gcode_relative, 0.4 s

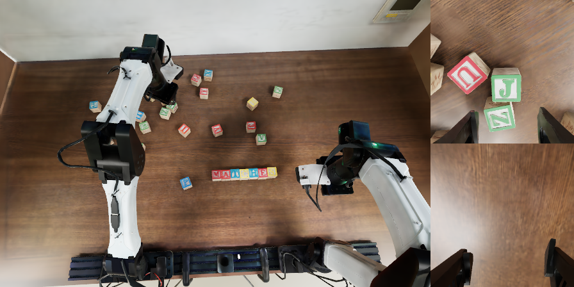R 210 -294 92, 0 0 -100, 100 1 0, 61. L 514 173 82, 15 -8 -99, -48 -88 -1, 45. Camera 70 25 794, 36 -1 -93, -4 -100 0

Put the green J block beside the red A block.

T1 G91 G1 X0.1 Y0.3 Z0.0 A0.1 B0.0 C0.0 S62.0
T2 G91 G1 X0.7 Y0.6 Z0.0 A-0.1 B0.2 C0.2 S45.8
